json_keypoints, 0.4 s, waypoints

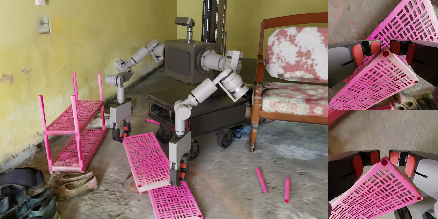R 448 -186 112, 3 -1 -100, -89 -46 -2, 3. L 408 463 113, -1 1 -100, 91 42 -1, 2. Camera 1239 1547 1042, -52 -78 -34, -83 56 0
{"right": {"points": [444.5, -185.1, 232.1, 457.7, -181.0, 112.3, 437.4, -191.4, 111.9]}, "left": {"points": [409.7, 462.7, 233.1, 418.4, 468.0, 113.0, 398.0, 458.6, 113.2]}}

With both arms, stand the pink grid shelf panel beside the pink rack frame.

{"right": {"points": [410.0, -340.7, 232.9, 424.1, -338.9, 113.3, 405.9, -347.1, 112.7]}, "left": {"points": [413.1, 306.3, 234.7, 423.0, 310.1, 114.8, 404.4, 302.7, 114.6]}}
